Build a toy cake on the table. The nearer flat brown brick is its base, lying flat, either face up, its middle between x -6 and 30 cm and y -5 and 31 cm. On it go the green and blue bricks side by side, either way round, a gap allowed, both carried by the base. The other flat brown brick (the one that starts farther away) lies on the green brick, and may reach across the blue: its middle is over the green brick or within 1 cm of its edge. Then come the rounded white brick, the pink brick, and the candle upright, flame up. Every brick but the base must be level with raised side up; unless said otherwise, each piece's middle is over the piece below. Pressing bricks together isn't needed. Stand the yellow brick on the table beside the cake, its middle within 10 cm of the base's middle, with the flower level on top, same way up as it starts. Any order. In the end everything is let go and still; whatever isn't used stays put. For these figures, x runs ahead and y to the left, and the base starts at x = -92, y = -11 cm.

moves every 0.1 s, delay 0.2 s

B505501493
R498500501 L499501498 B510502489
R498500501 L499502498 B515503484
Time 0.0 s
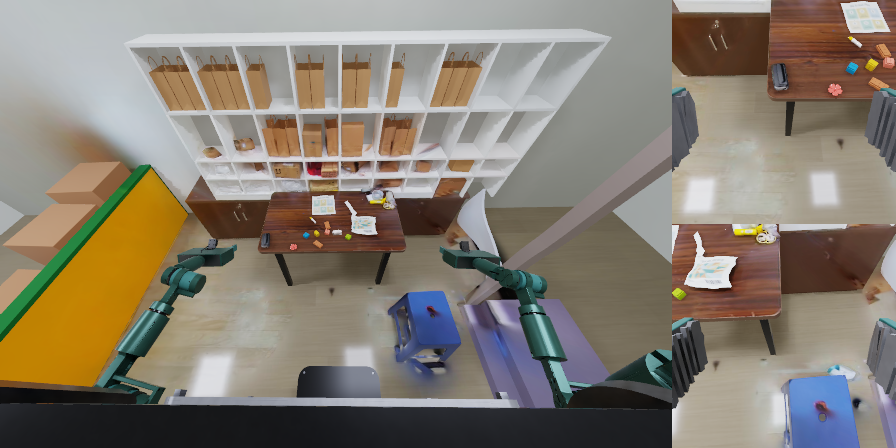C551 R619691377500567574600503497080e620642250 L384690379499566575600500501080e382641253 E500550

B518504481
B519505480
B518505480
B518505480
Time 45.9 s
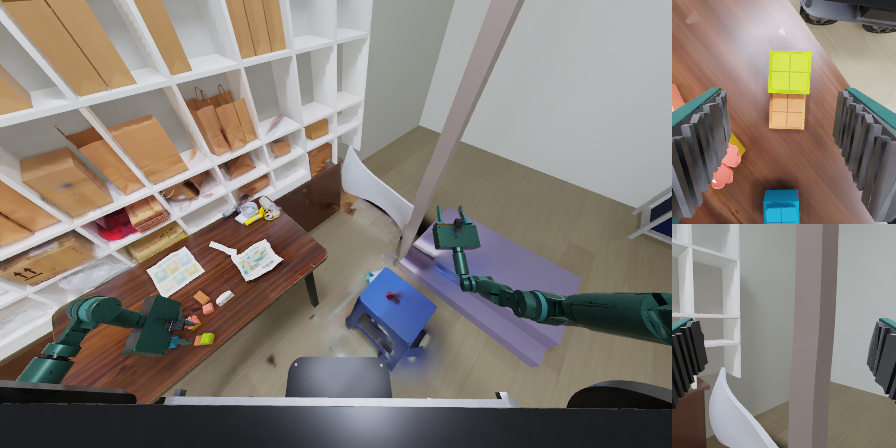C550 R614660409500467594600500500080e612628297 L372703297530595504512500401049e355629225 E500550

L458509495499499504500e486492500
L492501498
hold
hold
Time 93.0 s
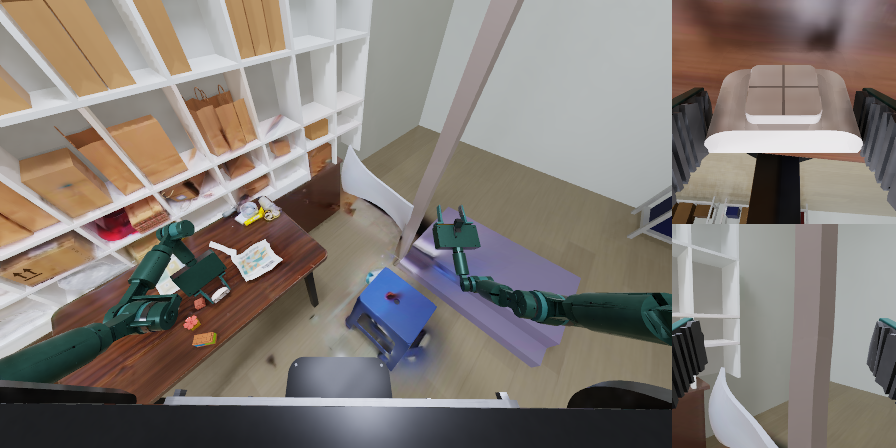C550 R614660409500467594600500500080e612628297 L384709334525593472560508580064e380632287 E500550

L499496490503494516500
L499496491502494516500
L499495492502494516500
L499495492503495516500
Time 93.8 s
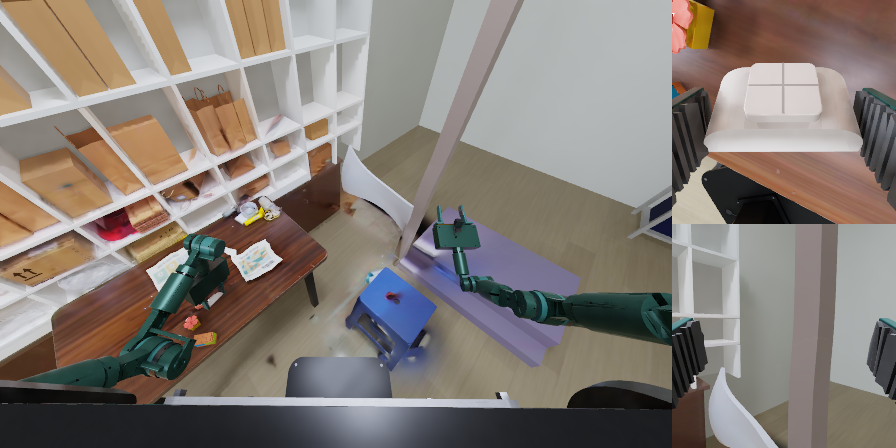C550 R614660409500467594600500500080e612628297 L383704327480596481534525591064e393638273 E500550

L499494492503494516500
L500494492502494517500
L499494493502494517500
L499494492503494517500
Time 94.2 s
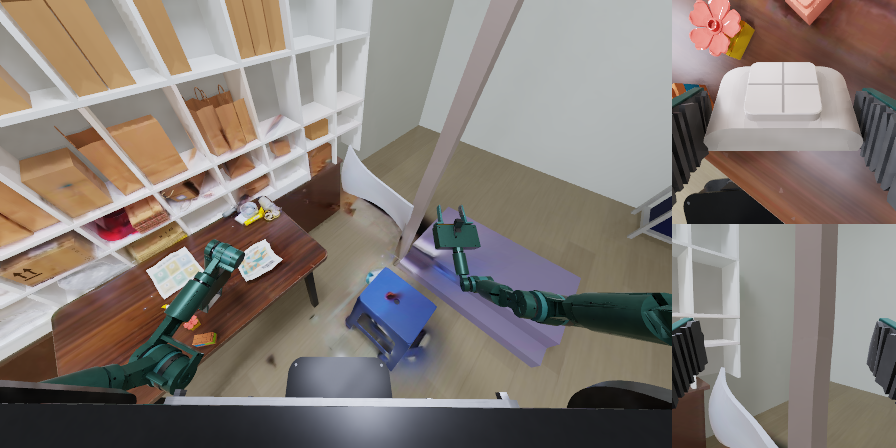C550 R614660409500467594600500500080e612628297 L382701323459589481518528594064e399639270 E500550

L499494492503494516500
L500494492502494516500
L499494492502494516500
L500493493503495517500e508497507
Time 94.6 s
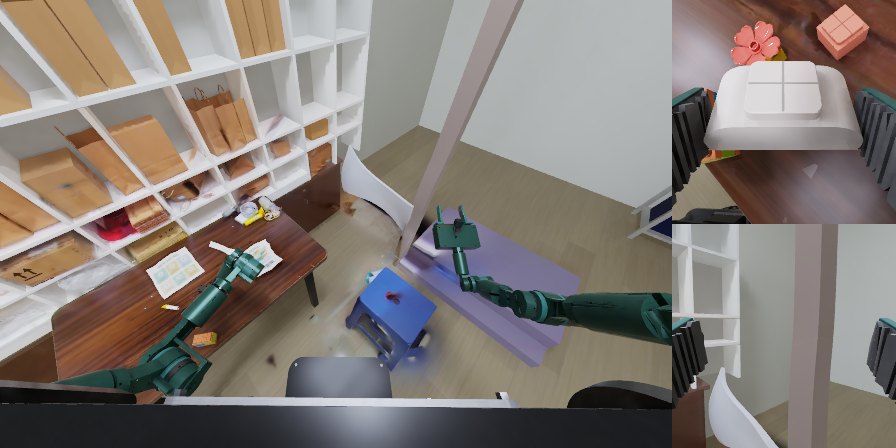C550 R614660409500467594600500500080e612628297 L381699320440577479501527596064e405638270 E500550

L500493493503495517500e508496509
L499493493502494516500
L499493492502494516500
L500496496502497509500
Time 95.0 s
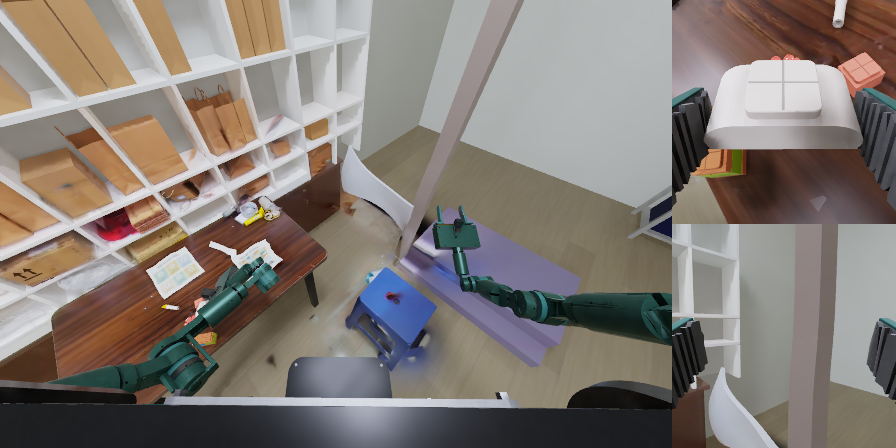C550 R614660409500467594600500500080e612628297 L381696316424561475486522597064e409637273 E500550

hold
hold
hold
L500504494501500501500e500502495
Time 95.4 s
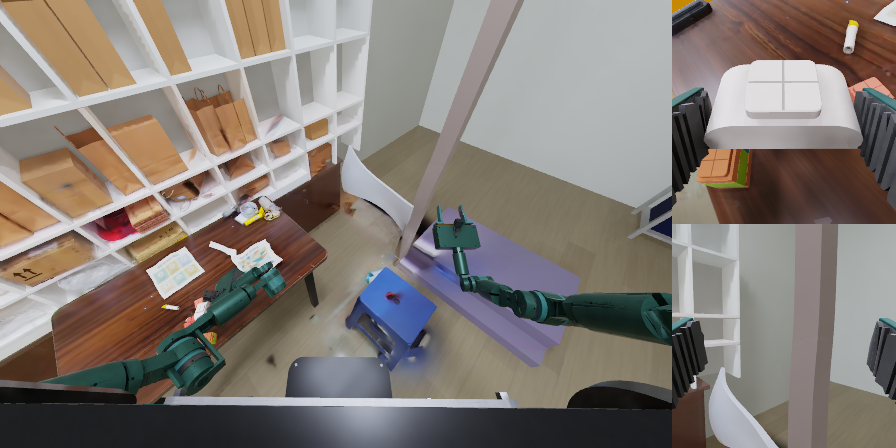C550 R614660409500467594600500500080e612628297 L381695315420555474482520596064e412636273 E500550

L498513481505500504500e498506481
L496522466509500506500e496510465
L498525457510501506500e495510456
L499523458509501504500e495508458
L500515472506500502500e497504472
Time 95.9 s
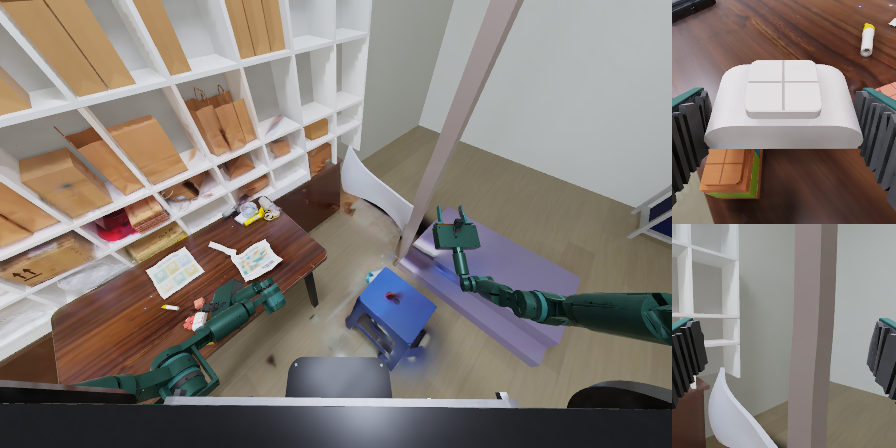C550 R614660409500467594600500500080e612628297 L380702303416551480481506598064e411638264 E500550

L500506488e499502488
L500501498
hold
hold
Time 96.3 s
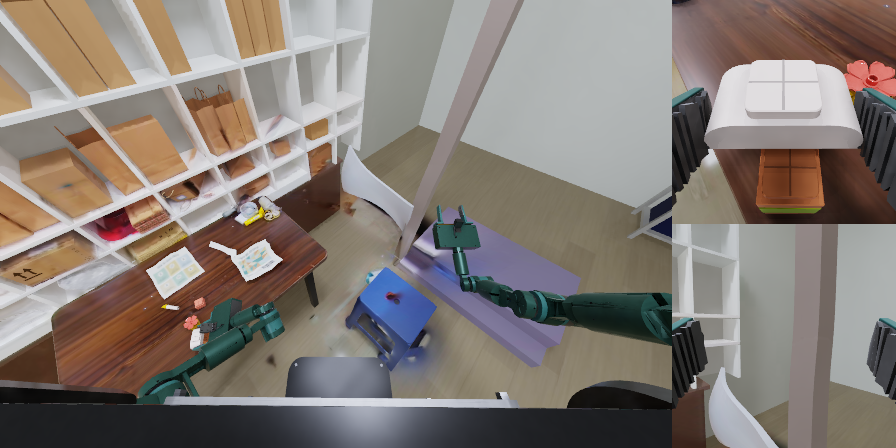C550 R614660409500467594600500500080e612628297 L380706296415550483481500598064e410640256 E500550

hold
L501502500
L501504500
L501505501500501500500
L501505501
L501504501
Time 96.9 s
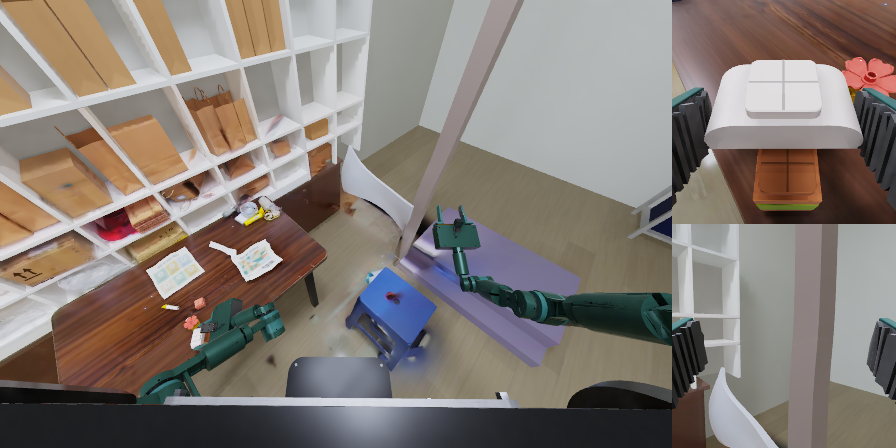C550 R614660409500467594600500500080e612628297 L380707296415550484481500598064e411639256 E500550

L502504501500501499500
L502504501
L501505500
L500503500
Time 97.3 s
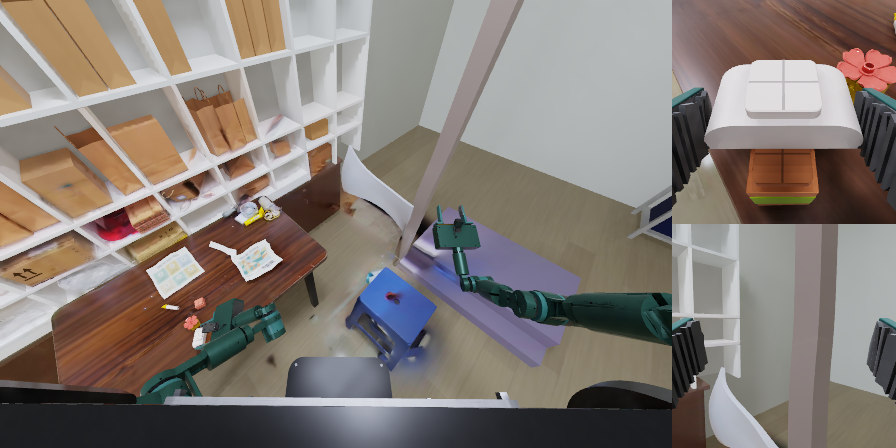C550 R614660409500467594600500500080e612628297 L381708297415551485483500598064e411639257 E500550

Le495501503
Le495501503
hold
hold
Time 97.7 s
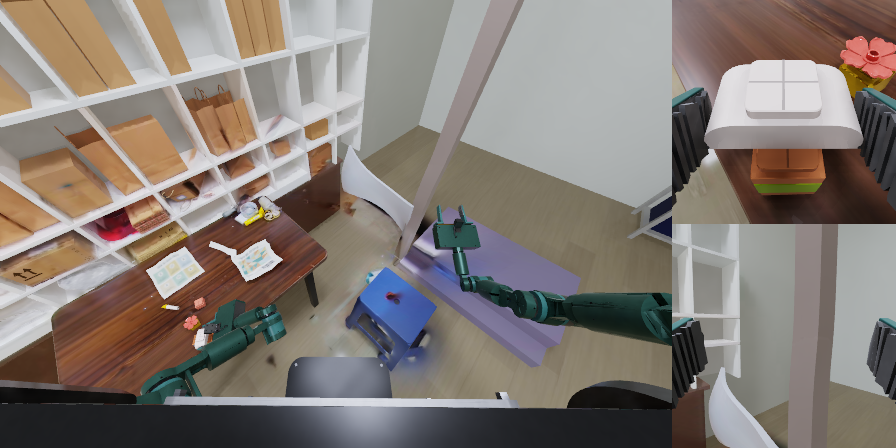C550 R614660409500467594600500500080e612628297 L381710296415551485483501599064e411639257 E500550

hold
hold
hold
L499500500
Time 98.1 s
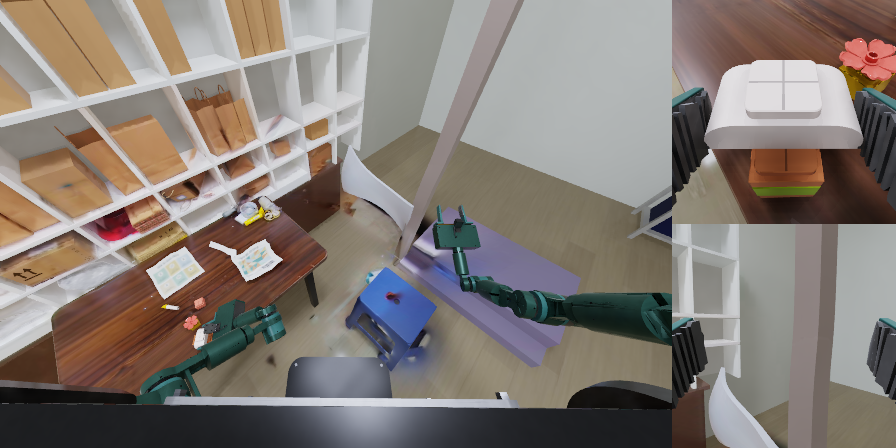C550 R614660409500467594600500500080e612628297 L381710297415551485483501599064e410639257 E500550

L497499500
L496499500
L498500500
hold
hold
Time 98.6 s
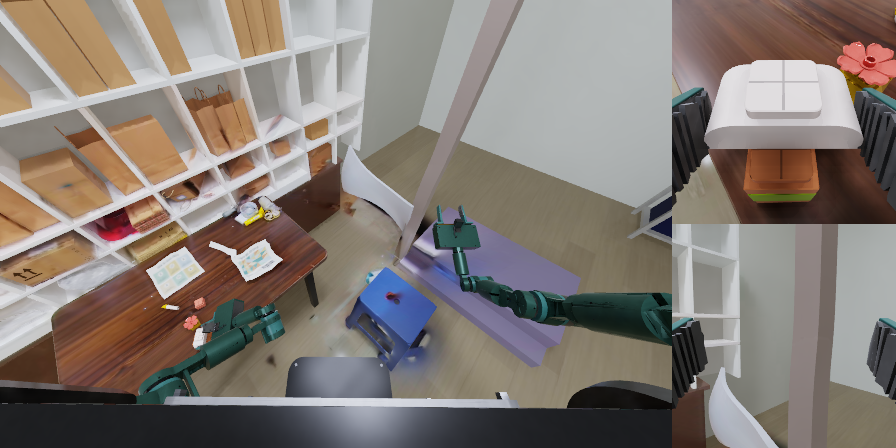C550 R614660409500467594600500500080e612628297 L380709297415551485483500599064e410640257 E500550

hold
L500500499
L499500498
hold
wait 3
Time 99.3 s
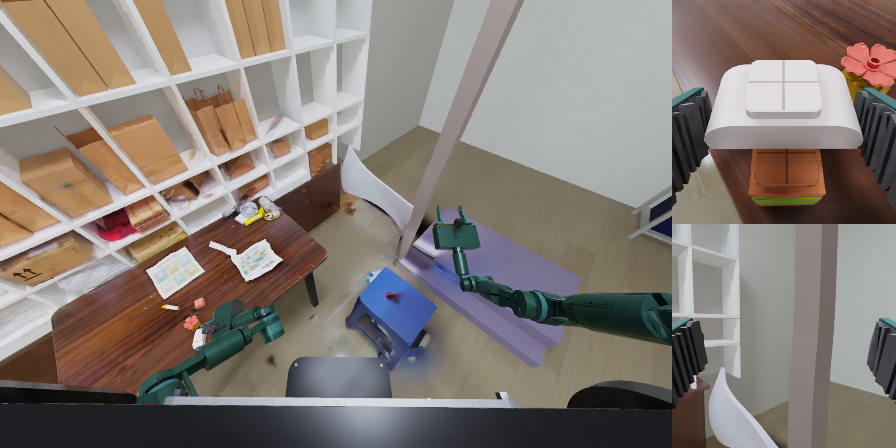C550 R614660409500467594600500500080e612628297 L380709296416551485483500598064e409640257 E500550

L501500502
L501500503
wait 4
L500500499
L499500498
L499501498
hold
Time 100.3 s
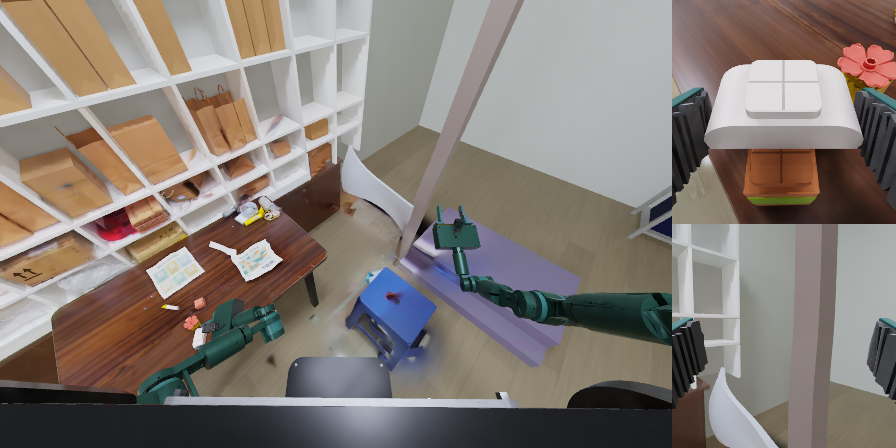C550 R614660409500467594600500500080e612628297 L380709297416551485483500599064e409640257 E500550

hold
hold
L500500500500500500517
L500500500500500500517
L500500500500500500510
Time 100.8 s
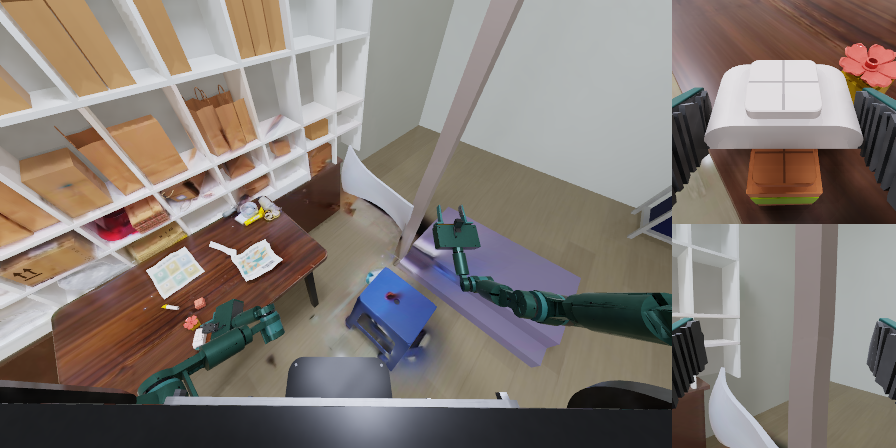C550 R614660409500467594600500500080e612628297 L380709297416551485483500599070e409640257 E500550

hold
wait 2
L500485500
L500470500
L494466500501495494472
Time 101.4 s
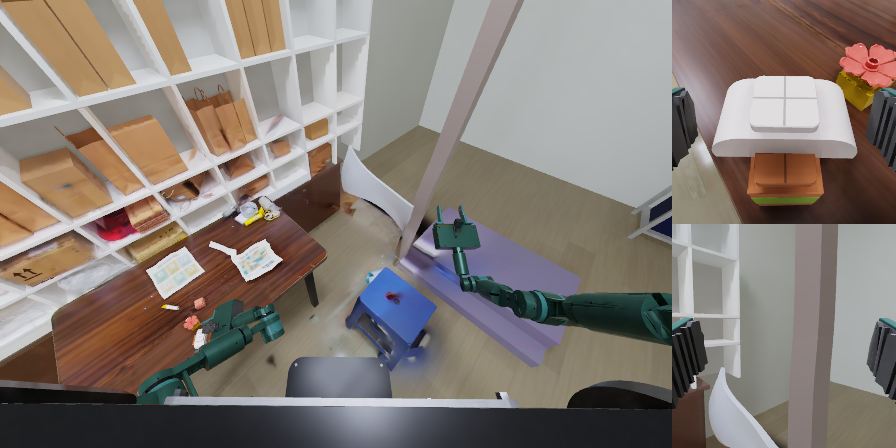C550 R614660409500467594600500500080e612628297 L380706297416552485483501599081e408640256 E500550

L489467501502490488472
L487467502502488486480
L489467503502488486492e478501511
L492481502501493492500e485501509
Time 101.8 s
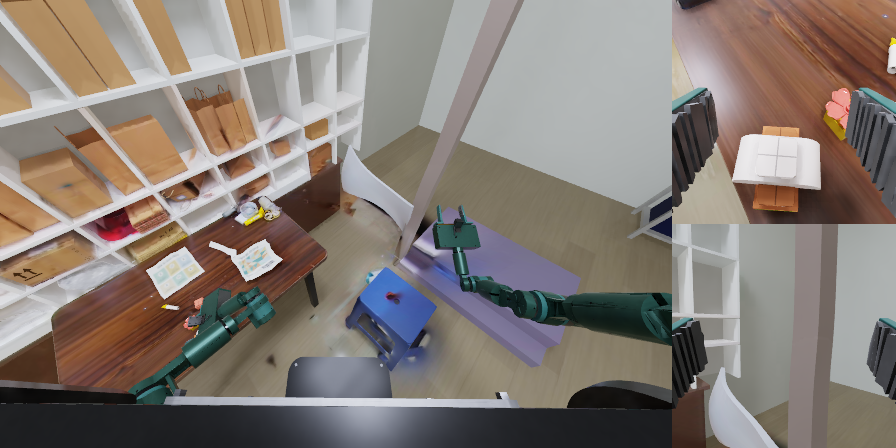C550 R614660409500467594600500500080e612628297 L377691297426563477472502596056e402641254 E500550

L497496501
hold
hold
hold
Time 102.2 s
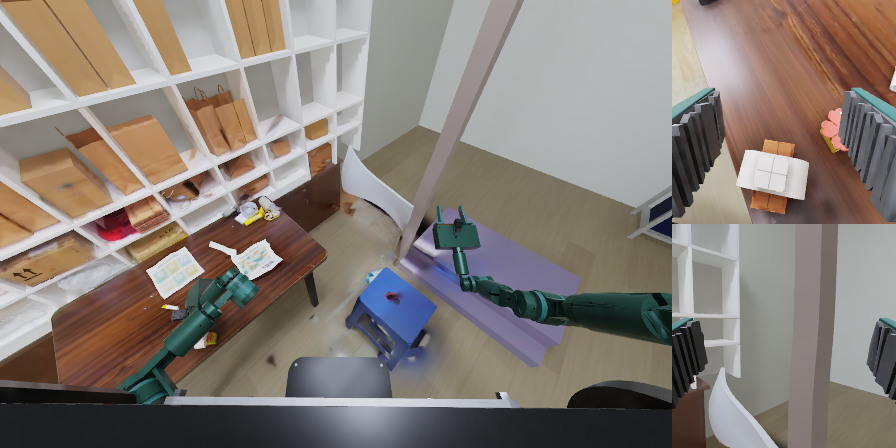C550 R614660409500467594600500500080e612628297 L374686298432568473466503594054e397641258 E500550

hold
L496506508501499498500e499500505
L486519528503496494500e494499518
L478533548506493489500e490497533
L474539561509491484500e487494541
L477538564511490481500e487492542
L485530556512490483500e489491535
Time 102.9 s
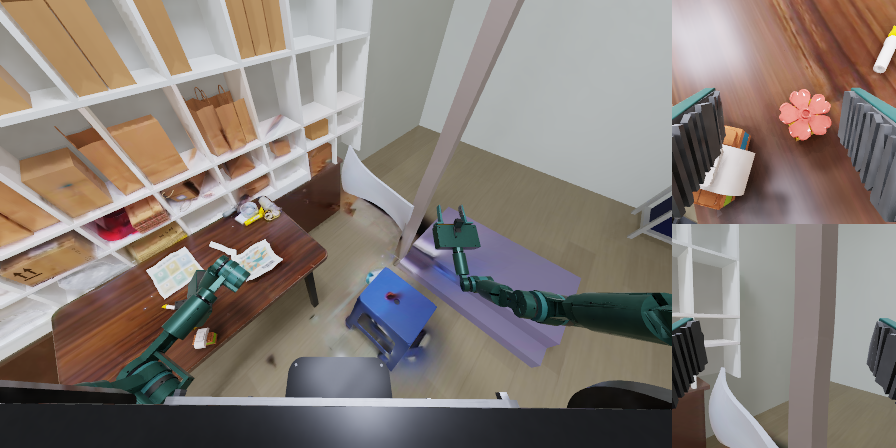C550 R614660409500467594600500500080e612628297 L367699315446580474459502591054e394640267 E500550

L493517536508493489500e493494522
L498506514503498495500e497497509
L500501503
hold
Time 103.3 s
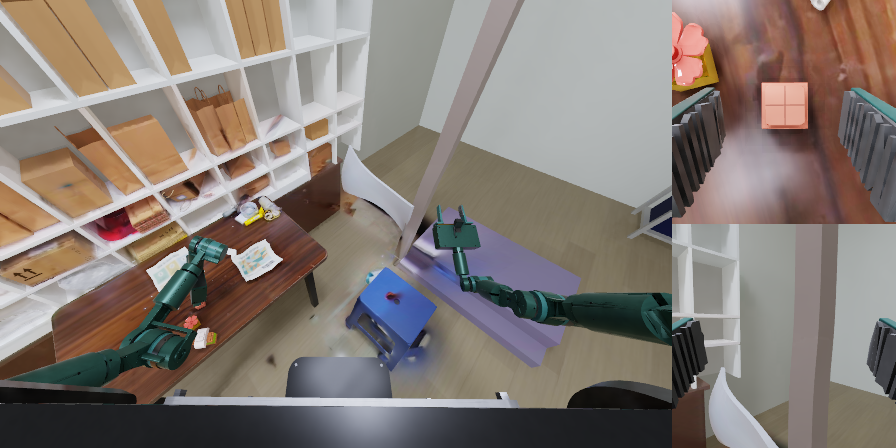C550 R614660409500467594600500500080e612628297 L362707331463591479450500587054e390637278 E500550

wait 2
L499506499
L497512498500499500500
L497514498
L497512499500499500500
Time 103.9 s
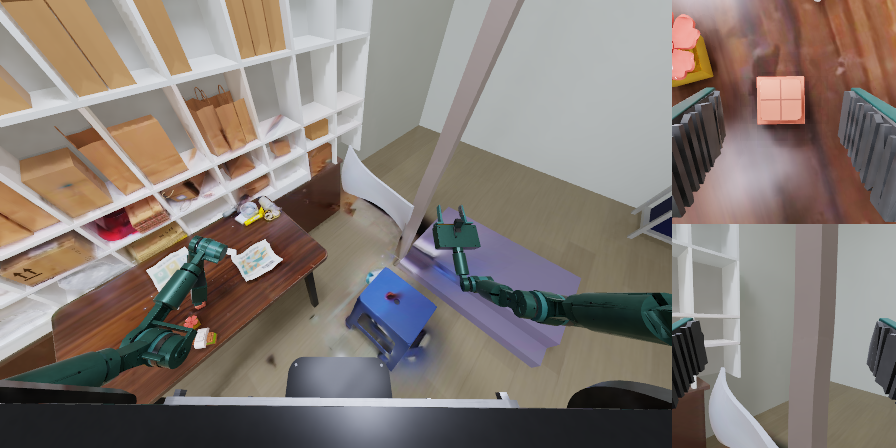C550 R614660409500467594600500500080e612628297 L362710331464591479450500587054e390637278 E500550

L498511499
L498513498
L498514498
L497514499
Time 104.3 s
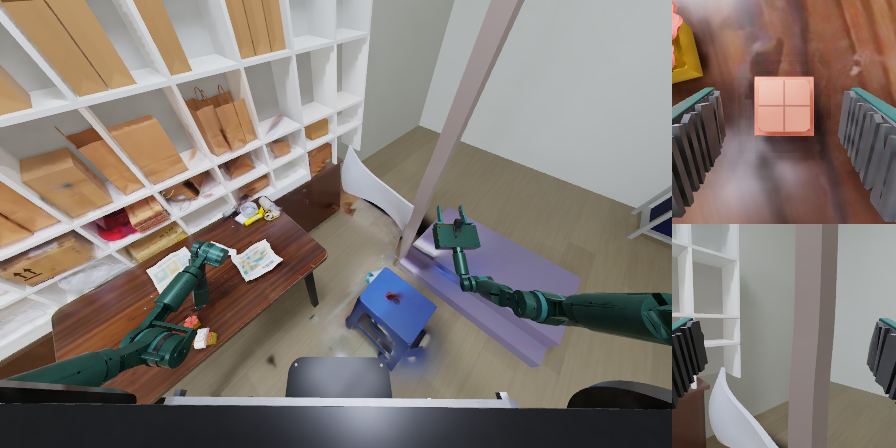C550 R614660409500467594600500500080e612628297 L361715330464591479449500586054e390637278 E500550

L498509499
L500502500500499500473
L500500500500499500473
L500500500500500500482
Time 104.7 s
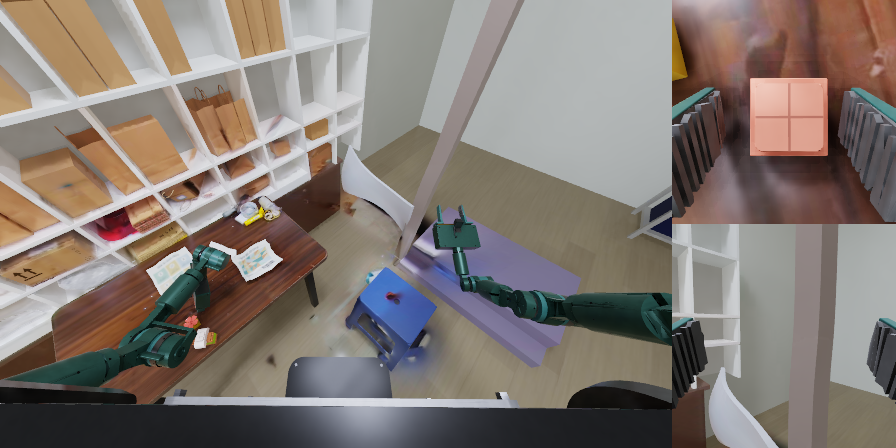C550 R614660409500467594600500500080e612628297 L361719330464591478449500586045e390637278 E500550

L500501500500500500493
L500500500500500500495
L500500500500500500495
L500501500500500500495
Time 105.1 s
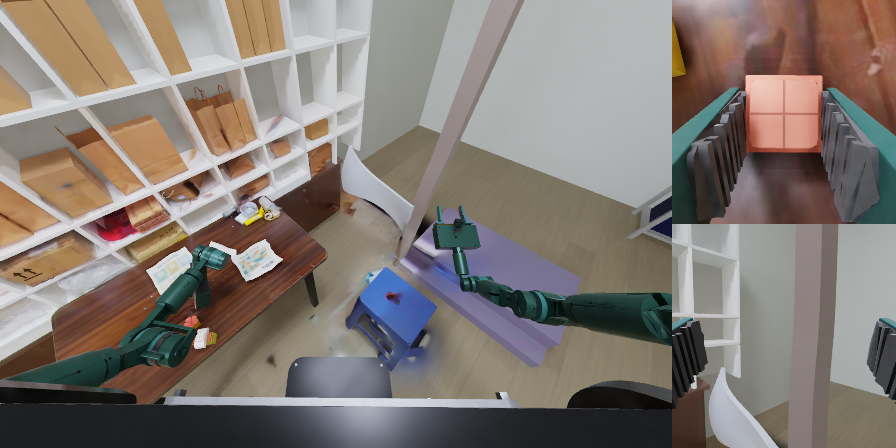C550 R614660409500467594600500500080e612628297 L361719330464591478449500586032e390637277 E500550

L500486500500500500505
L500470500
L509465484500509501500
L519466467500517501500
L523468461500518501500
L523468460500518501500
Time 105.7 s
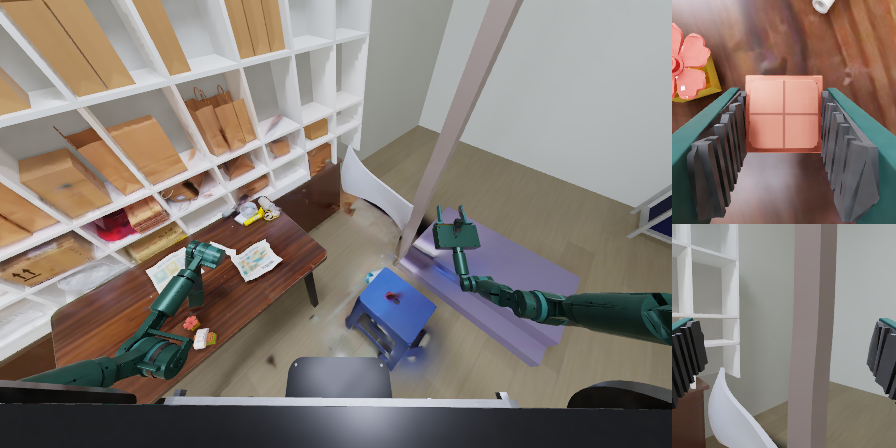C550 R614660409500467594600500500080e612628298 L364705324461591484460499591032e390639268 E500550

L513482475500511501500
L503497491
hold
hold
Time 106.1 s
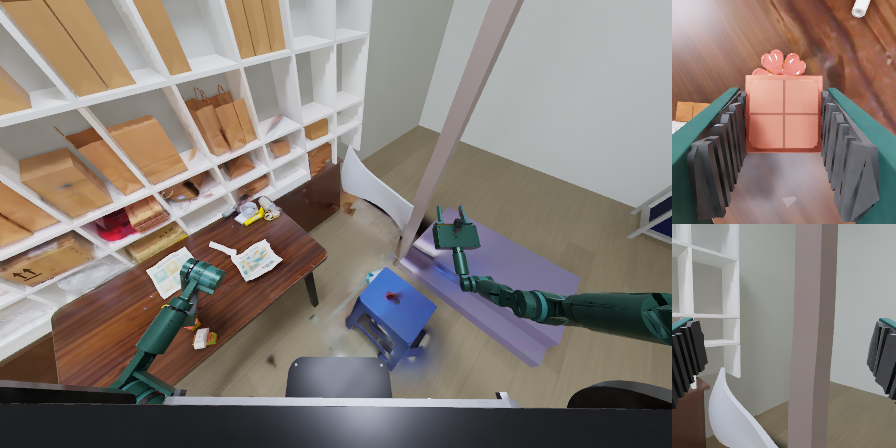C550 R613660409500467594600500500080e612628297 L370697313458590490475499597032e391642253 E500550

L507504491500502499500e509501488
L522510468500505498500e528501461
L531511449499505498500e541496440
L523506454499503499500e535493450
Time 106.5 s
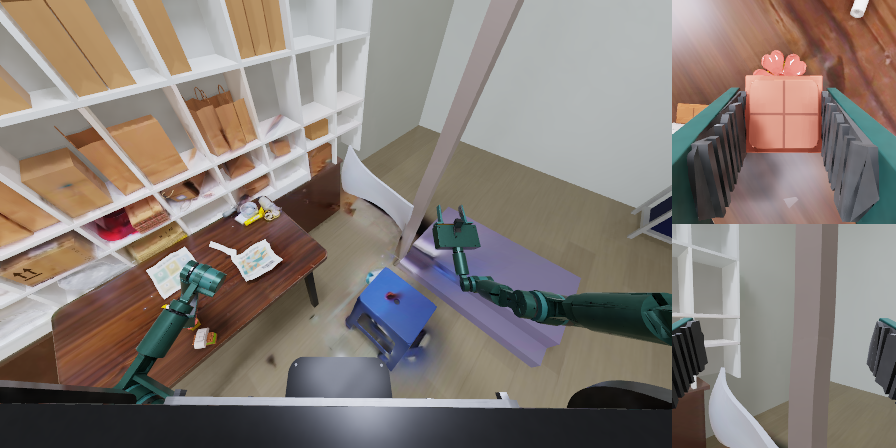C550 R614660409500467594600500500080e612628297 L374698308458590493479498598032e395641247 E500550

L509502478e516496477
L501501494
hold
hold
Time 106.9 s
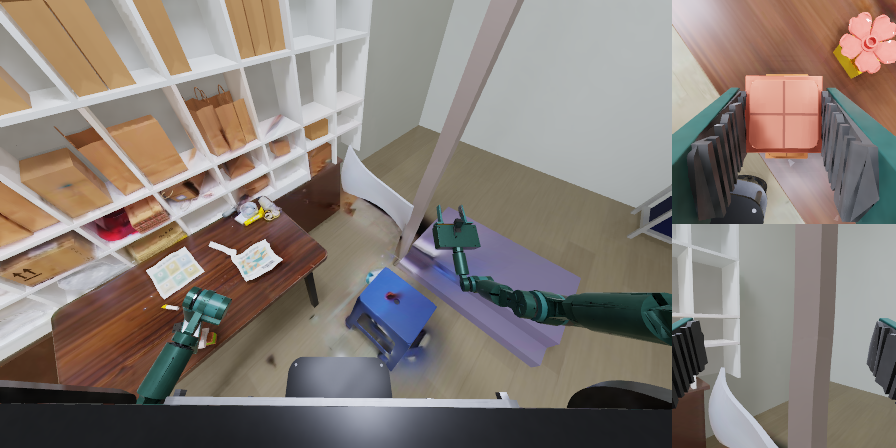C550 R614660409500467594600500500080e612628297 L380700296459591492482500598032e405640233 E500550

hold
L500502500
L500504500
L500505500e486502502
L500505500e482502502
L499504500499501499500
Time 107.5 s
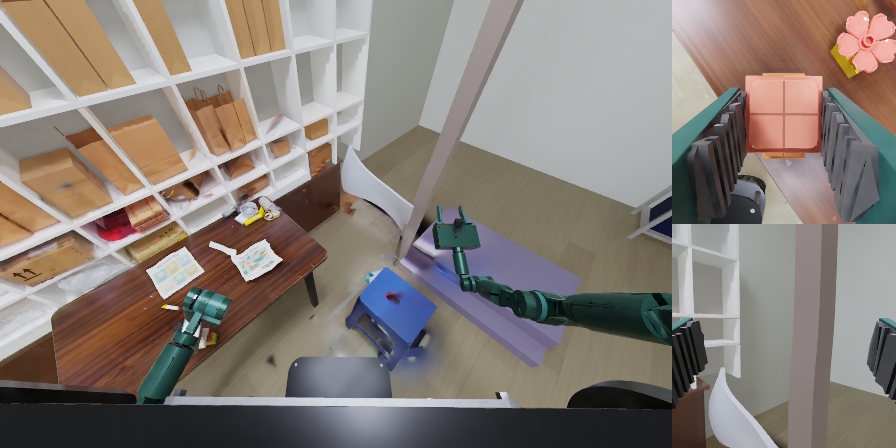C550 R614660409500467594600500500080e612628297 L380700297459591493481499598032e404640234 E500550

L499505500
L500505500
L500505500e487501500
L500504500e484501501
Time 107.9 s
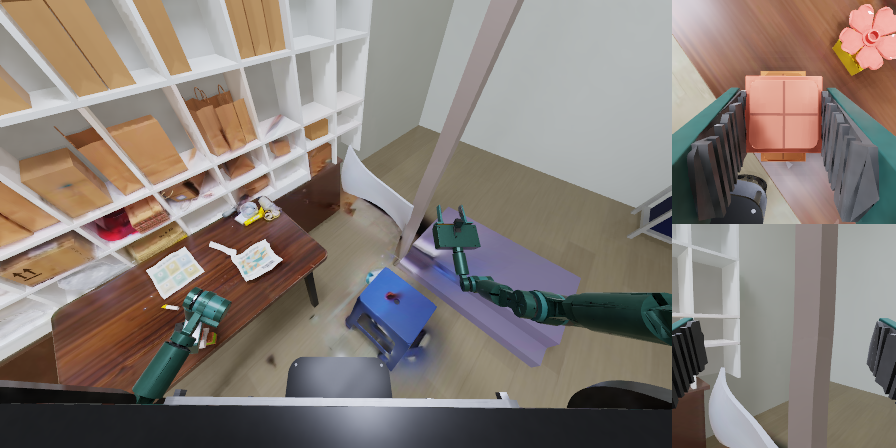C550 R614660409500467594600500500080e612628297 L380702297460591493482500598032e399640234 E500550

hold
hold
hold
hold
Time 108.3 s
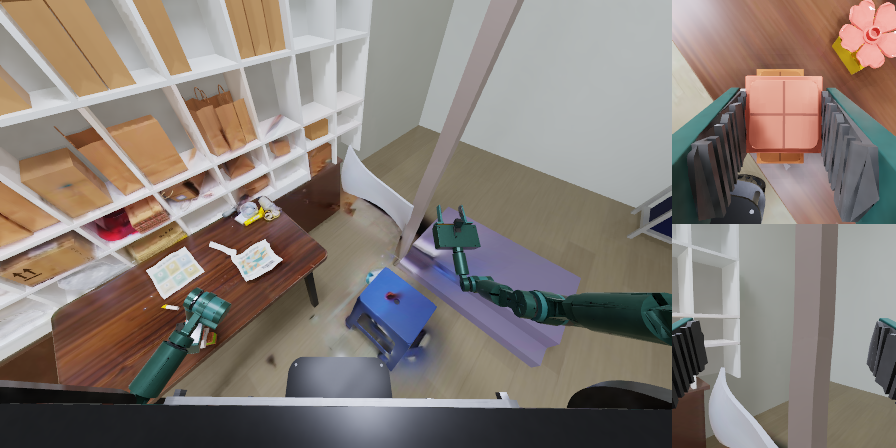C550 R614660409500467594600500500080e612628297 L380703297460591493482500598032e396641235 E500550

L502501499
L503501498
L503501498
Le493500499
Le492500500
hold
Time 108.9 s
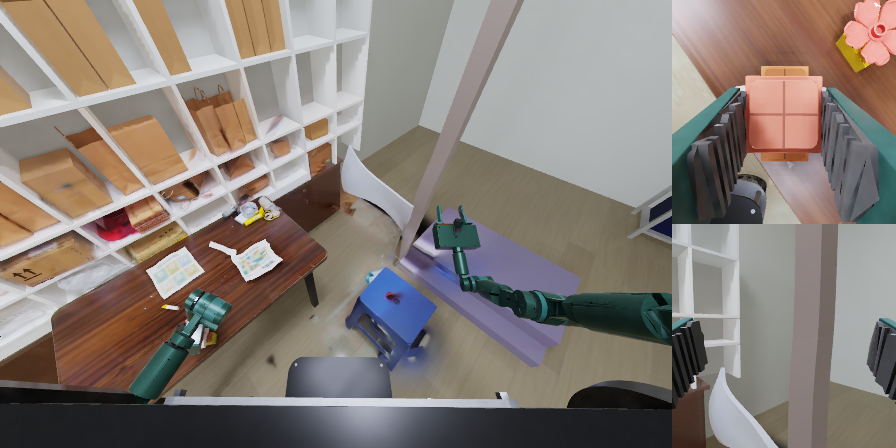C550 R614660409500467594600500500080e612628297 L381703296460591493482500598032e396641235 E500550

hold
hold
L499499501501501500500
L498499501500502500500
hold
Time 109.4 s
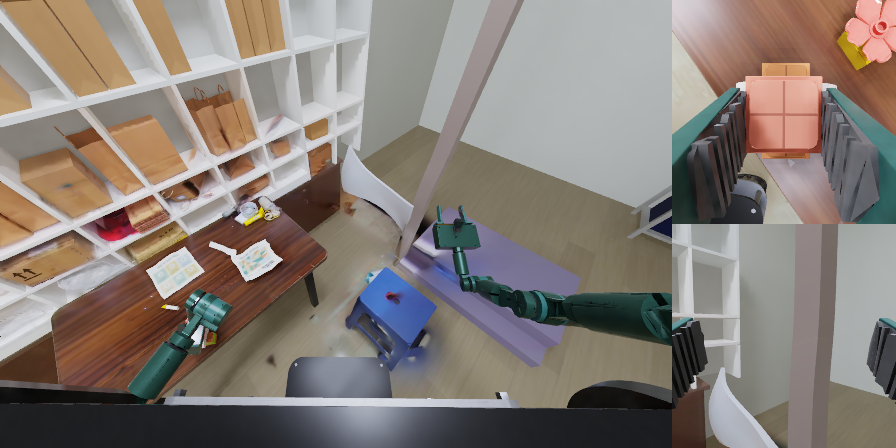C550 R614660409500467594600500500080e612628297 L381703296460591493482500598032e395641235 E500550

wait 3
L501500501
L501501502500499500500
hold
hold
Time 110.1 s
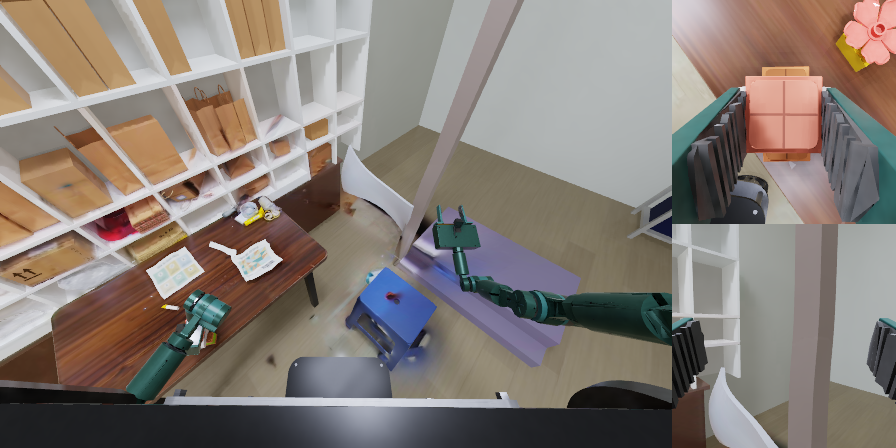C550 R614660409500467594600500500080e612628297 L380703296459591493483500599032e394641235 E500550

hold
hold
L499500500500499500500
L497499500500498500500
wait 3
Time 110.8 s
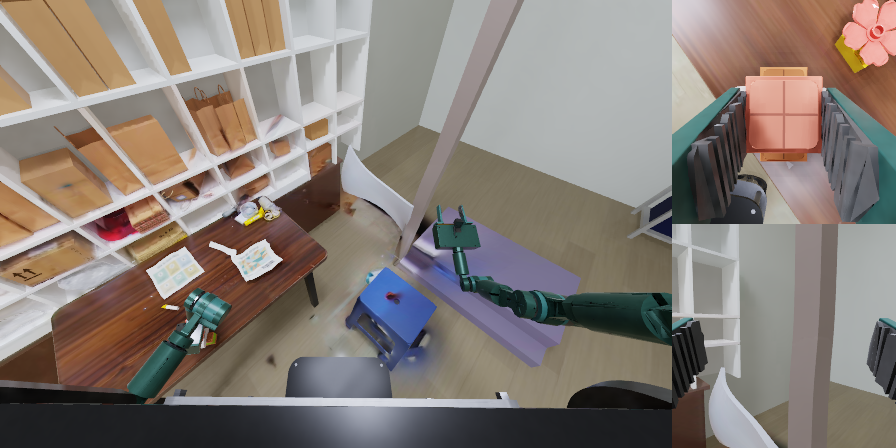C550 R614660409500467594600500500080e612628297 L380703296460591492482500598032e394641235 E500550

hold
L500501500500500500517
L500501500500500500517
L500500500501500500510
hold
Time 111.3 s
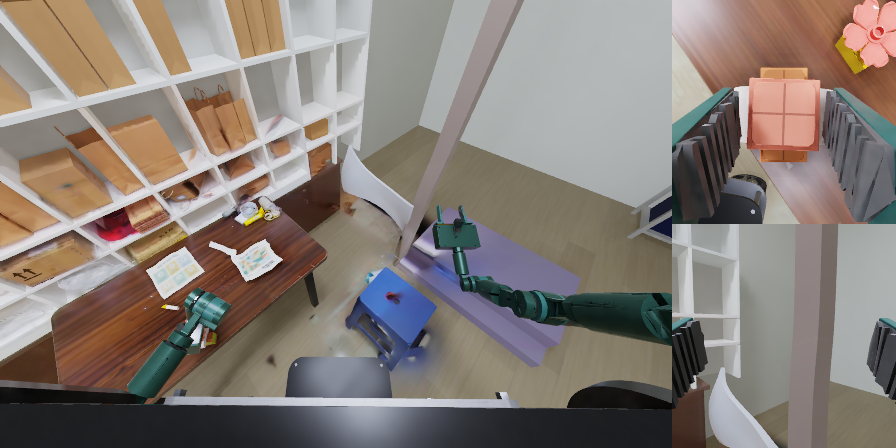C550 R614660409500467594600500500080e612628297 L380703296460591492482500598048e394641235 E500550

hold
hold
L500486500
L500471500
L489468499493504498483
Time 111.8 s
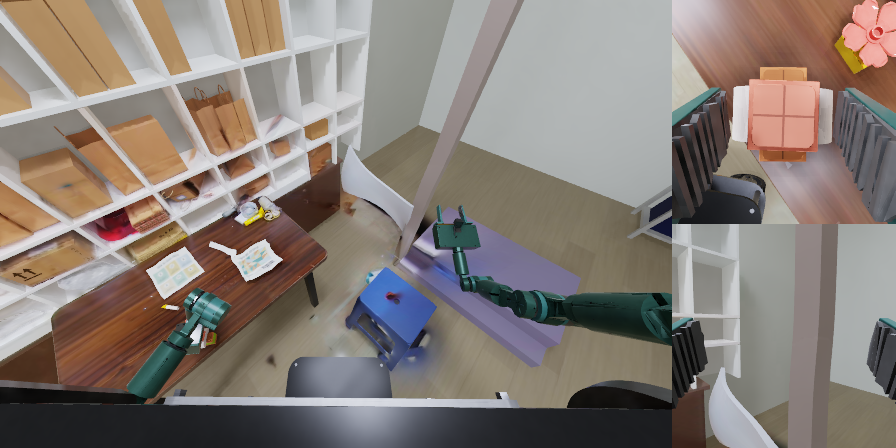C550 R614660409500467594600500500080e612628297 L380701296460591492481500598049e394641237 E500550

L478470498486508496483
L485483500492504498491
L497496502
Le495500500
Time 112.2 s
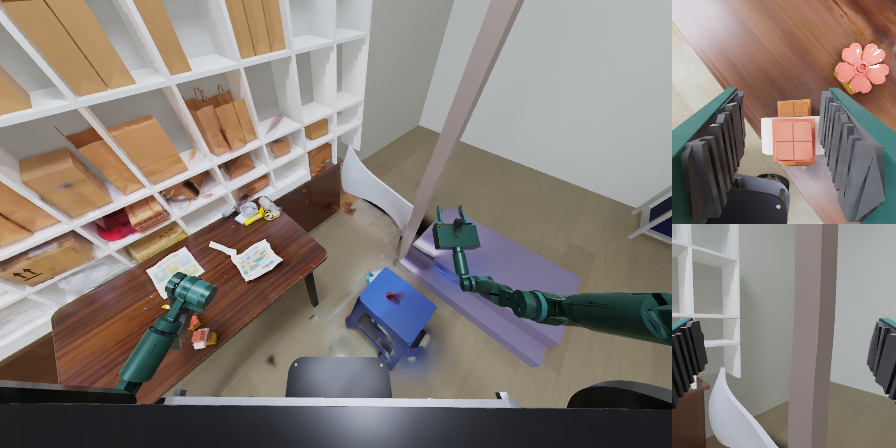C550 R614660409500467594600500500080e612628297 L374689296462591485488512599034e391641243 E500550

Le495500500
hold
hold
hold
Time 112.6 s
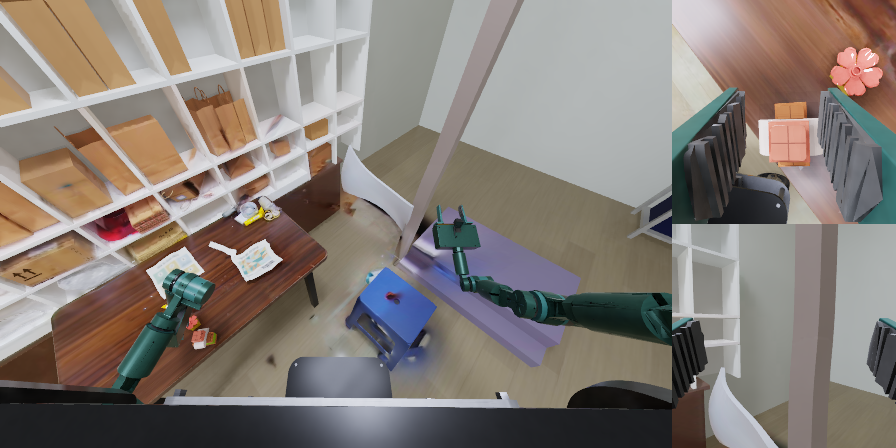C550 R614660409500467594600500500080e612628297 L374689296462591485488512599033e389641244 E500550

hold
L497503501499501499500e497500501
L488509505497503499500e491500506
L477515511494505498500e484500514
L467520515491506495500e478499521
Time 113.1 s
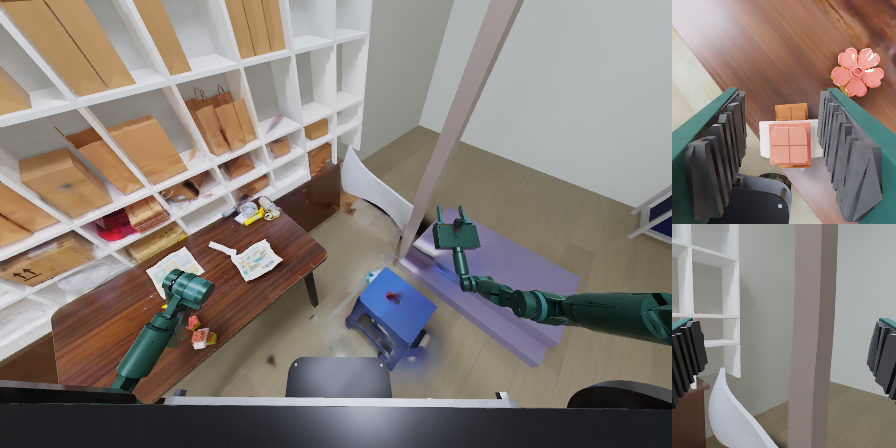C550 R614660409500467594600500500080e612628297 L372691297462591483491514599033e387641246 E500550

L458524517490506492500e472497527
L454526517490506489500e468494529
L451525518492504485500e464491532
L453522519495501481500e463487533
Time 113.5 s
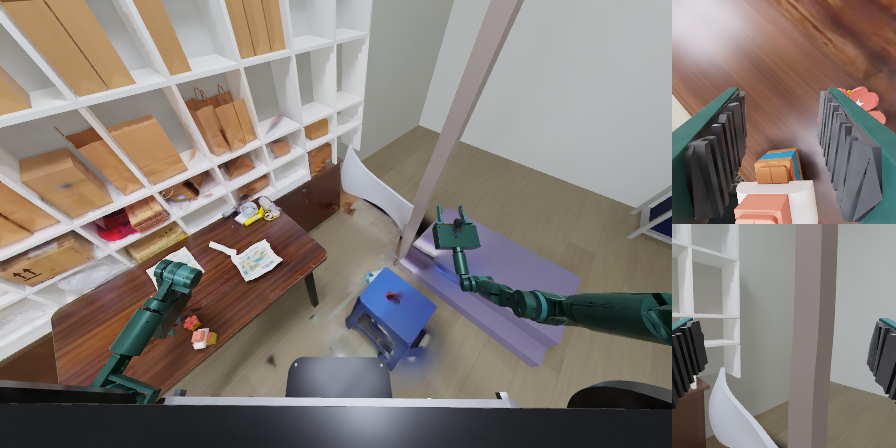C550 R614660409500467594600500500080e612628297 L356701303471592473504529595033e376639255 E500550

L460518520499500479500e464484531
L467512523504498477500e465482528
L473506526508496477500e467480525
L479500529512495479500e469480521
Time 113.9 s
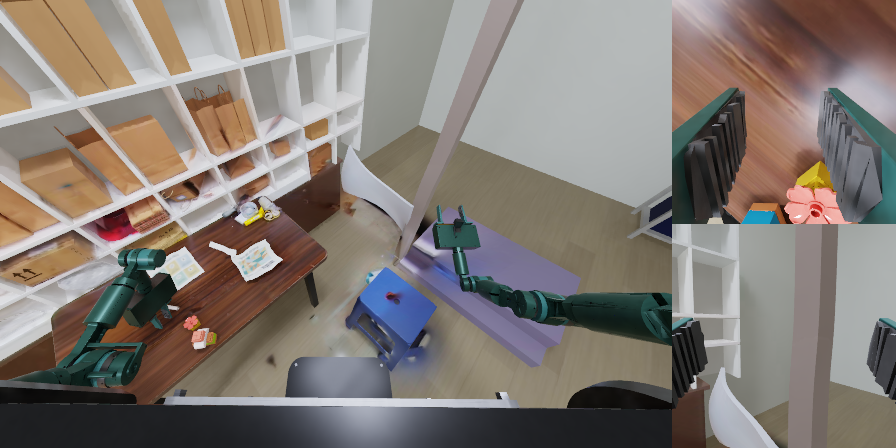C550 R614660409500467594600500500080e612628297 L338710311500596471515529595033e362634268 E500550

L485496531514495482500e473481517
L489494528513496485500e478483513
L492493523511497489500e484487510
L496495514507497494500e491493505
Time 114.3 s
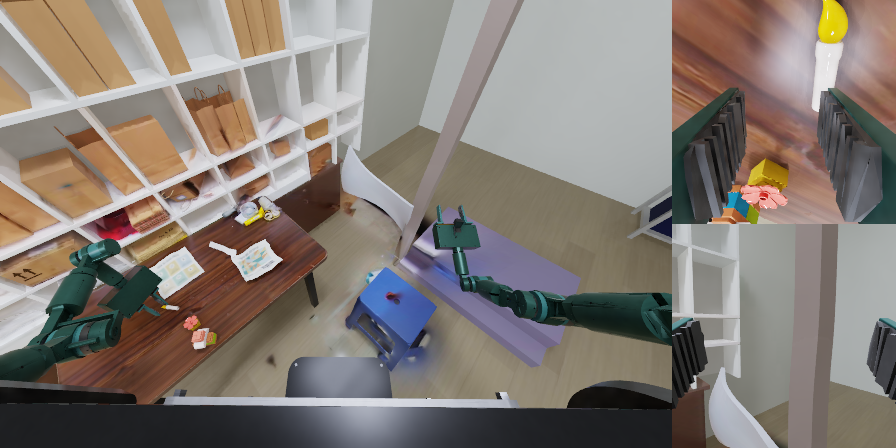C550 R614660409500467594600500500080e612628297 L332709323528595489515507599033e351627275 E500550

L498497506502498498500e496497502
hold
hold
hold
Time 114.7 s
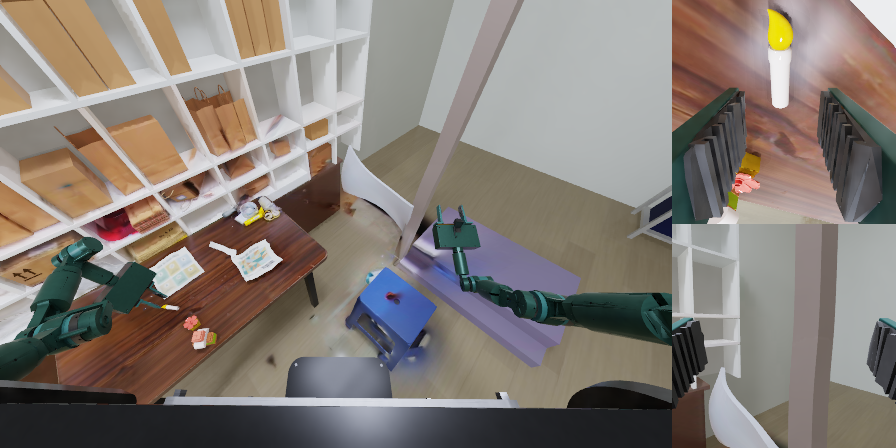C550 R614660409500467594600500500080e612628297 L331707327534594496512500599033e348624277 E500550

hold
L502506500
L503512499
L504514498501501500500
L504513499
L502509499
